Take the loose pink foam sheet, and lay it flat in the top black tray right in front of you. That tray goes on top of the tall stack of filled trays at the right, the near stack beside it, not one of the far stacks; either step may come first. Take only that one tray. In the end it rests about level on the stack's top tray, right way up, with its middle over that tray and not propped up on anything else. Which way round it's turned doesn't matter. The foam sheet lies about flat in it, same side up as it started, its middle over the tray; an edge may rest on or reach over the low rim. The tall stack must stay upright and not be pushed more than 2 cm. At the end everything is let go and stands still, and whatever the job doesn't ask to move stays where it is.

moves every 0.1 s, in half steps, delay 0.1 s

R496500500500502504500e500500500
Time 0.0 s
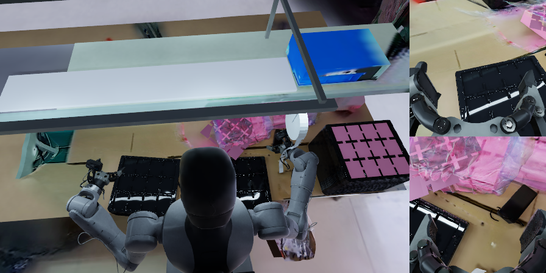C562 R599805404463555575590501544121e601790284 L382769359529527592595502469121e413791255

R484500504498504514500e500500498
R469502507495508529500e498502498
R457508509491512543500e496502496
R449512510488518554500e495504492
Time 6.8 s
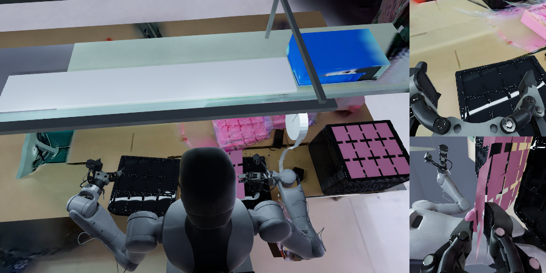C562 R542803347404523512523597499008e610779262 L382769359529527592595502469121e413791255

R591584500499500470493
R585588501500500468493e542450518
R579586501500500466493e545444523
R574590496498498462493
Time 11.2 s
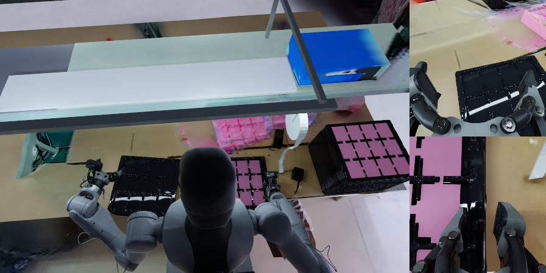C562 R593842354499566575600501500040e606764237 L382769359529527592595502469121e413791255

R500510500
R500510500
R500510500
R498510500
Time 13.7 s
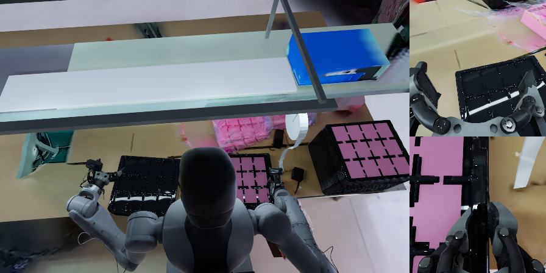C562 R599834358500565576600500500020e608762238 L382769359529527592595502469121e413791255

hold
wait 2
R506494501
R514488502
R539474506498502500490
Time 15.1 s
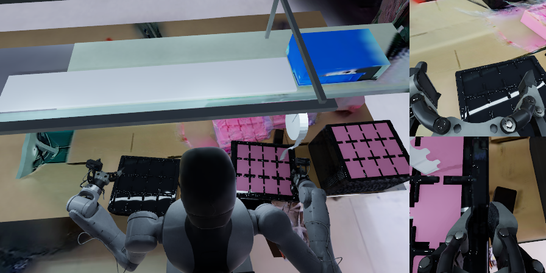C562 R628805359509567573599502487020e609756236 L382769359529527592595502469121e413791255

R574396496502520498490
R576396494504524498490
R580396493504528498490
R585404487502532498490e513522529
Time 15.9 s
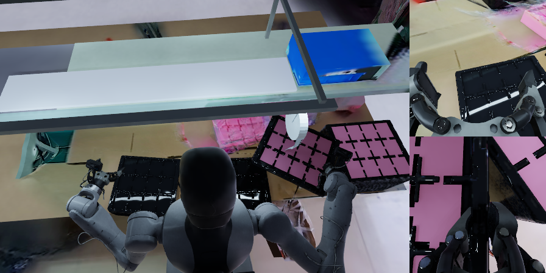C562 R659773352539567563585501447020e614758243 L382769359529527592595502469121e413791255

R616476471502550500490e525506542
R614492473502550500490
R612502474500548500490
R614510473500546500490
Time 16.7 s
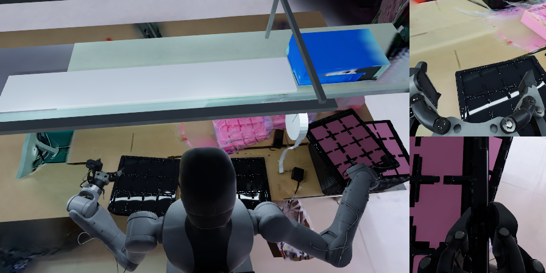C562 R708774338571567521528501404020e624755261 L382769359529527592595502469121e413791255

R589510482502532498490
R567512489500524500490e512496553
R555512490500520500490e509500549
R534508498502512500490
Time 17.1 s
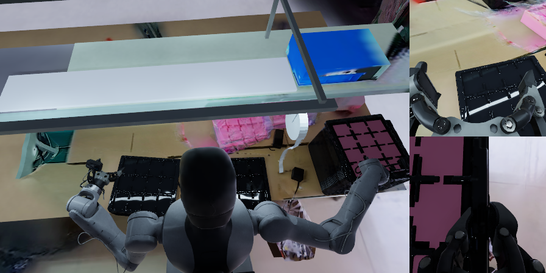C562 R723777335574567507509500400020e627753270 L382769359529527592595502469121e413791255

R522504498502506500490
R508500501
R504498502
hold
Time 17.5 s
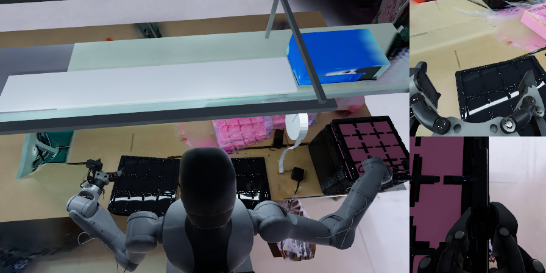C562 R725778335574567506507501400020e628752274 L382769359529527592595502469121e413791255

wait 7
R500504500
R500512498
R500512498
R500512498
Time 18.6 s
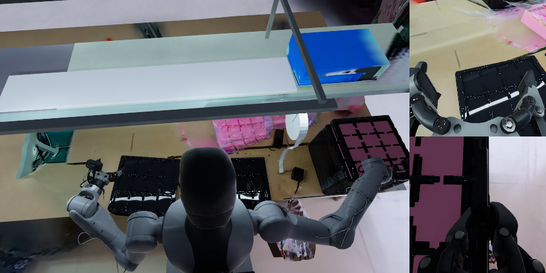C562 R725778335575566506507501400020e628753274 L382769359529527592595502469121e413791255

R502512498
R500514498e495518507
R500514498e495520509
R498514500
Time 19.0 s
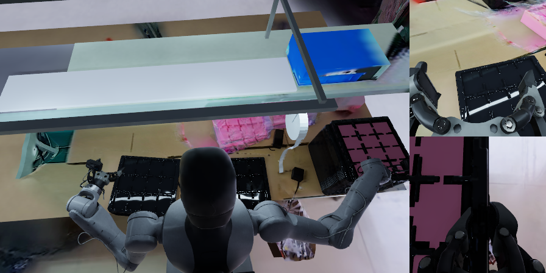C562 R726780335575566506507501400020e628754274 L382769359529527592595502469121e413791255

R498512498
R498512498
R498514498
R498516498
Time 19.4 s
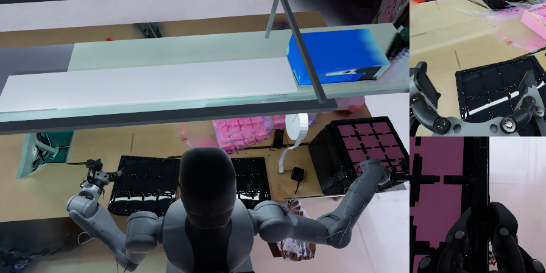C562 R726781335575566506507501400020e627756275 L382769359529527592595502469121e413791255

R500500500500500500490
R500500500
hold
hold
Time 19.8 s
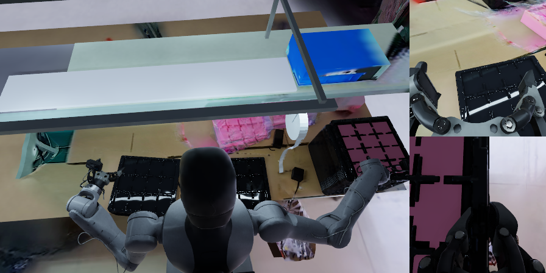C562 R726781335575566506507502400020e627756275 L382769359529527592595502469121e413791255

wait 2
R500502500500500500515
R500502500500500500515
R500502500500500500512
hold
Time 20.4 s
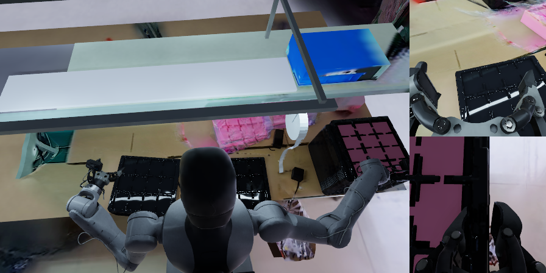C562 R726781336575566506507502400032e627756275 L382769359529527592595502469121e413791255

hold
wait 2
R500484498
R500470498
R495442494500500498512
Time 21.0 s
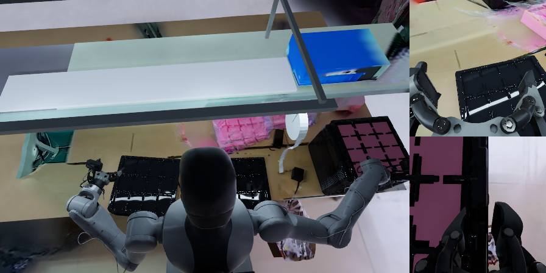C562 R726780335575566506507502400033e627755275 L382769359529527592595502469121e413791255

R489424491500500498512
R491434493500498498513
R493452495500498498507e501502506
R495478494e499508506
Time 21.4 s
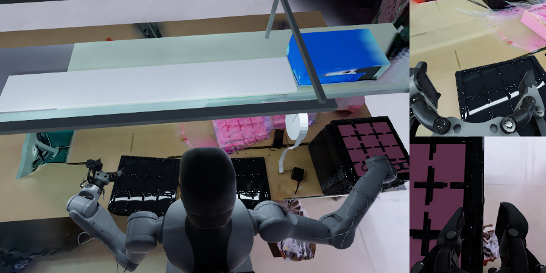C562 R724768333575566506507501400047e628752274 L382769359529527592595502469121e413791255

R496492502
hold
hold
hold
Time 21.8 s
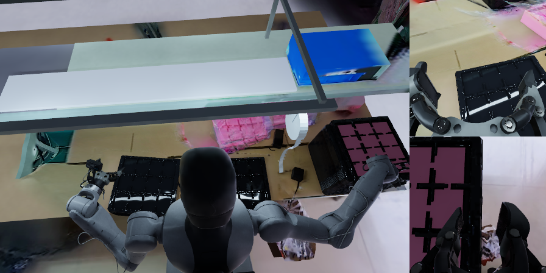C562 R724766333575565506507501400050e628753275 L382769359529527592595502469121e413791255

hold
hold
hold
hold
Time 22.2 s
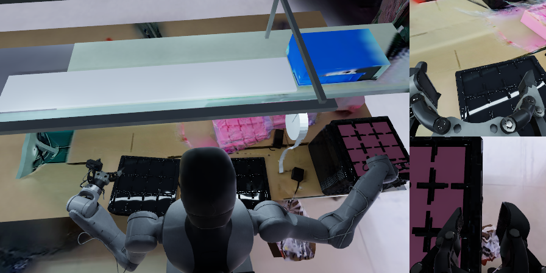C562 R724766333575565506507501400050e628753275 L382769359529527592595502469121e413791255

hold
hold
hold
hold
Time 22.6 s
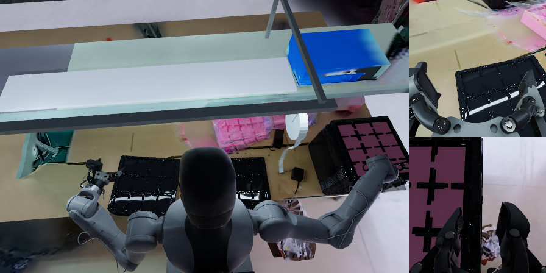C562 R724766333575565506507501400050e628753275 L382769359529527592595502469121e413791255

hold
hold
hold
hold
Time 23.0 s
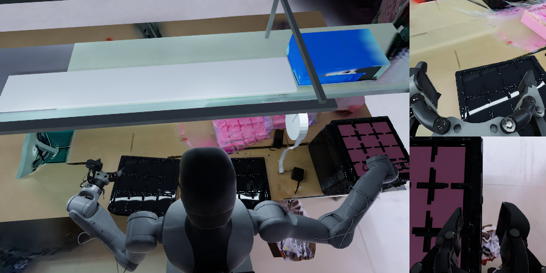C562 R724766333575565506507501400050e628753275 L382769359529527592595502469121e413791255

done
